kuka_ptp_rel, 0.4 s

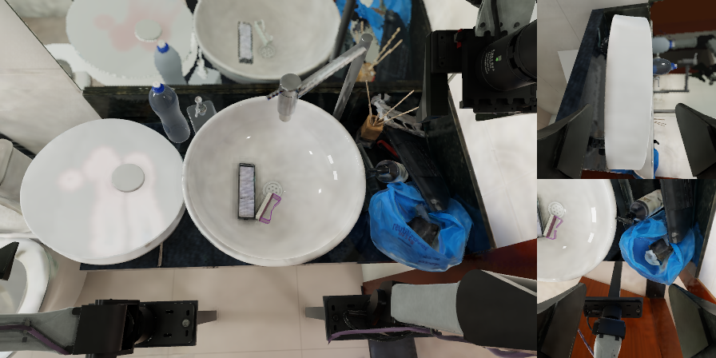R joints -12 87 110 -89 -5 -11, 272 -278 428, 41 1 -91, 1 -100 0, 84. L joints 89 153 95 -84 80 60, 168 548 126, 98 -15 -10, 8 -15 99, 87. Camera 20 0 811, 37 -3 -93, -3 -100 2

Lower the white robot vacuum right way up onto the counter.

END
